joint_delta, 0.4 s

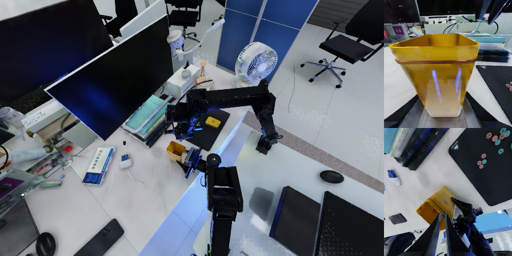R joints 39 120 120 -73 -1 78, 363 -1 144, 18 18 -97, -60 -76 -26, 10. L joints -59 127 44 71 -64 -12, 343 41 38, 98 12 -15, 12 -99 0, 58. Camera 153 222 735, 29 -44 -85, -83 -55 0

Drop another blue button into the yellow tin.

R542519512546512507514 L501507497503511507460
